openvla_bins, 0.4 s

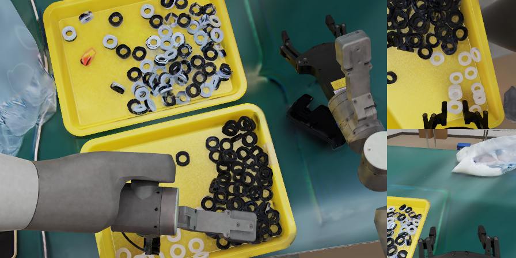R 188 -157 1023, -32 -81 49, 94 -34 5, 70. L -61 159 1026, 0 23 97, -6 97 -23, 26. Camera 1098, 0 -24 -97

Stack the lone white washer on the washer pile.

128 128 128 128 128 128 255 128 133 145 128 128 128 64
